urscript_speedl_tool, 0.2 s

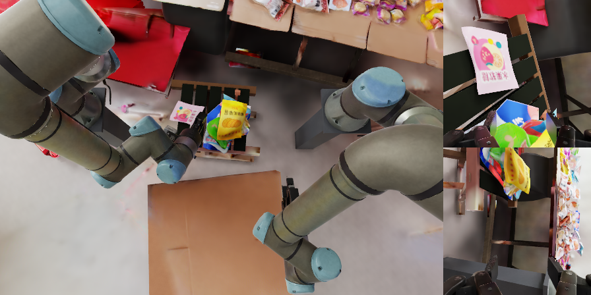R 228 940 50, 0 34 94, 0 -94 34, 64. L -67 1001 283, 24 70 67, 36 -71 61, 64. Camera 1426, 1 98 18, 100 -1 0

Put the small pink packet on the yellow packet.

speedl(in_tool([0.000, 0.000, 0.000, 0.00, 0.00, 0.00]), a=5) # right
rq_move(70) # right
speedl(in_tool([0.162, -0.030, 0.145, 1.16, 0.31, -0.22]), a=5) # left
rq_move(67) # left
